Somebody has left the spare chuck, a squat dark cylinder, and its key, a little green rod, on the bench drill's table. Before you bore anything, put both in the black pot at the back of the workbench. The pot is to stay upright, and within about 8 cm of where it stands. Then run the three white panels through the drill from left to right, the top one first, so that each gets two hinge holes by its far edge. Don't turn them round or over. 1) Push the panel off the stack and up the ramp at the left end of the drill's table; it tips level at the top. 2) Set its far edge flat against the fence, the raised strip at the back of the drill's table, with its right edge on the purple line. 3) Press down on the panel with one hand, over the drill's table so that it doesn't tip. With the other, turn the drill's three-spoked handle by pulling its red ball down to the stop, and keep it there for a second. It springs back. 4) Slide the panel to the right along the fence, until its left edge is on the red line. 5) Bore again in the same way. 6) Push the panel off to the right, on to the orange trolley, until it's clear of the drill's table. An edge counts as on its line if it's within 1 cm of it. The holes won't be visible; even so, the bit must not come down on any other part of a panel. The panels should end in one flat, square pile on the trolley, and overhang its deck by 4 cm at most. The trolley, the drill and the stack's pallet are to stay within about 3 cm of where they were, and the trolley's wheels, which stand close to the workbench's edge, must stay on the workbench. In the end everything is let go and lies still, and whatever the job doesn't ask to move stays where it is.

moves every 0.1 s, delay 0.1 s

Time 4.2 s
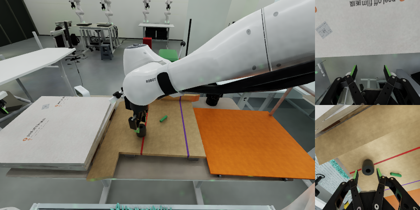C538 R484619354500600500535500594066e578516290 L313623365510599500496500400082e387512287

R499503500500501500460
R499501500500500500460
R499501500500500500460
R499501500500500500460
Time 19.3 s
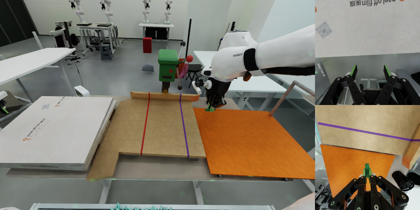C538 R574609379499600500483500599014e602509270 L313623365510599500496500400082e387512287

R534500555499516499490
R529500557499516499490
R525499560499516500490
R522500560499516500490
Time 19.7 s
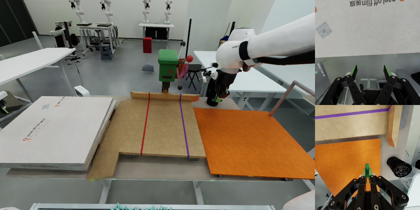C538 R589610401500600500508500600014e601512287 L313623365510599500496500400082e387512287

R521500561499516500490
R522499561500516500490
R520502555500514500490
R519505550499513500490
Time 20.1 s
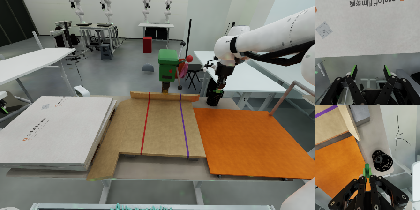C538 R599611426501600501531499595014e599521308 L313623365510599500496500400082e387512287

R512508536499510501490
R508509526499508501490
R503504509500504500490
R500499503
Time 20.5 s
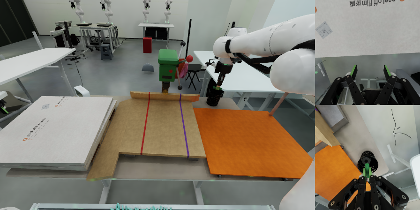C538 R604615440500600500544500590014e600531322 L313623365510599500496500400082e387512287

R499498499
hold
hold
hold
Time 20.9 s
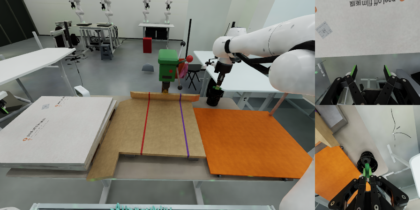C538 R604615440501600500544500590014e600531322 L313623365510599500496500400082e387512287

hold
R500510500
R500521500
R500529500
R500529501
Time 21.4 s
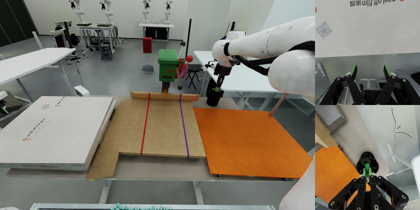C538 R604620440501600500544500590014e600531323 L313623365510599500496500400082e387512287

R500521500
R499517500
R499511501
R499508501
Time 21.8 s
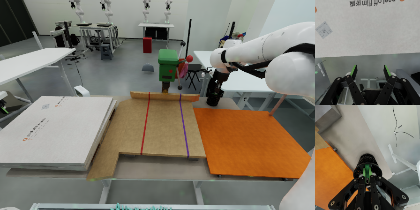C538 R604628440501600500544500590014e599533324 L313623365510599500496500400082e387512287

R499504501500500501514
R499502500500500501510
R499501500500500501510
hold
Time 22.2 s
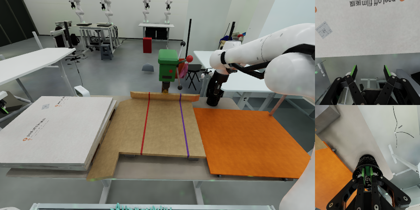C538 R605630440501600500544500590023e600533324 L313623365510599500496500400082e387512287

hold
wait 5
R500487500 L503511503
R500475500 L506523506
R500455498 L506529505
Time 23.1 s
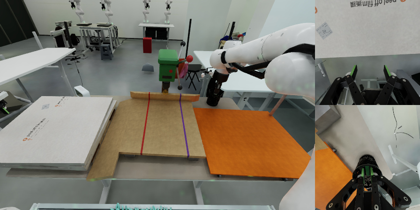C538 R604627440500600500544500590024e600533324 L314625365511599500496500400082e388513289

R500446497 L506525504
R496450492496505504500 L507510501
R491459487493510508500 L510503498e490495483
R488471484491514513505 L514499500e487493476
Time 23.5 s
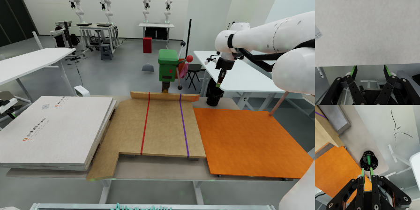C538 R603607438496600497548504587024e601530321 L317633366511599499496500400082e391514295

R486475482490517514505 L513500498
R484478480489517515507 L517502498
R484477481489517515500 L522502500
R483477480490517516506 L527501501
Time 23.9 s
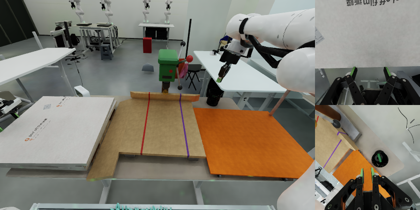C538 R597597430473595487565528571030e605530321 L322632366510600500496500400082e385512285

R484476479490517516500 L528501500
R484476478490517515505 L529501501
R483477479489517515500 L530502501
R483478479490517515505 L529501501
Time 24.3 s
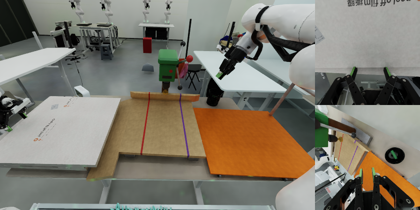C538 R590587422448584484571553547036e608526316 L332632366510599500496500400082e377512273

R484478479490517516500 L528501500
R484477479490517515506 L522501500
R483477480490518515500 L517501500
R483478480490518515506 L516501500
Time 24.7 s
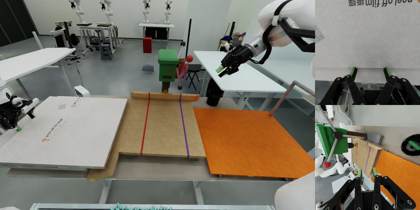C538 R583577414427567489565573520042e610520306 L341633367510599500496500400082e376512269

R484477478490518516500 L517501500
R485477479490517516506 L518501500
R484478480490517515500 L517501500
R483478480490517515505 L517500500
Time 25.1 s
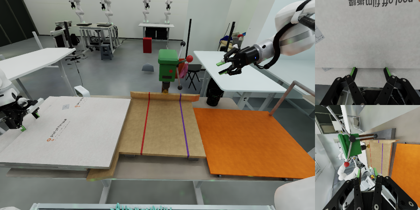C538 R577567406412548501548588493048e609513292 L346633367510600500496500400082e375512267

R484477479490518515500 L521501500
R485477479490518515505 L524501500
R484477480491518515500 L523501500
R484479482491516514505 L527501501
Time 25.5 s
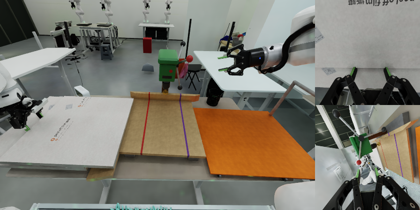C538 R571557399406529519522593470054e606509273 L352633367510600500496500400082e375512266

R486482483492515513500 L527501502
R490486488494511509500 L530501503
R493491491496508507500 L531500503
R495495496498503503500 L531500503
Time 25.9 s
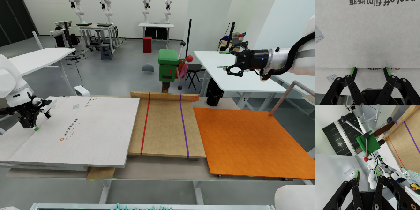C538 R566550393408516535500591459058e603509256 L362633368510600500496500400082e376512265

R498499499 L530500503
L530501503
L531501502
L531501502
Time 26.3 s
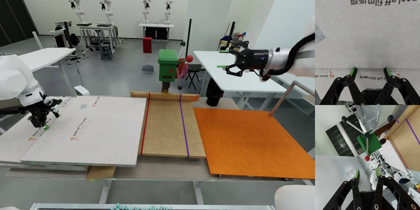C538 R565550392408515537498591458058e603509254 L372633370510600500496500400082e376512265

L531500503
L531500503
L531501503
L531501503
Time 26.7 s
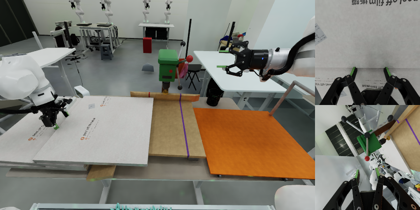C538 R565550392408515537498591458058e603509254 L384632371510600500496500400082e377512265

L530501503
L531502503
L531502503
L530502503
